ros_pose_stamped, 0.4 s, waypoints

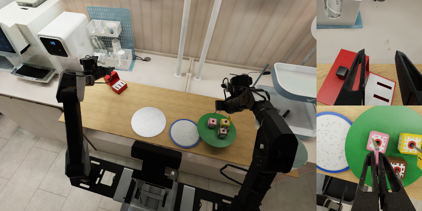R 403 -210 259, 39 20 -90, 26 -96 -10, 2. L 590 445 201, 89 -18 -41, -8 -97 24, 29. Camera -95 -41 904, 56 15 -82, 26 -97 0
right_pose: {position: {x: 0.4028, y: -0.2102, z: 0.2590}, orientation: {x: -0.967, y: -0.115, z: -0.211, w: 0.079}}
right_gripper: {position: 0.0021}
left_pose: {position: {x: 0.5902, y: 0.4446, z: 0.2007}, orientation: {x: 0.840, y: 0.029, z: 0.527, w: 0.125}}
left_gripper: {position: 0.0294}

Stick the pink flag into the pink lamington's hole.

right_pose: {position: {x: 0.3948, y: -0.2155, z: 0.2309}, orientation: {x: -0.962, y: -0.173, z: -0.208, w: 0.039}}
right_gripper: {position: 0.0000}
left_pose: {position: {x: 0.5993, y: 0.4846, z: 0.1793}, orientation: {x: 0.843, y: 0.027, z: 0.532, w: 0.080}}
left_gripper: {position: 0.0300}
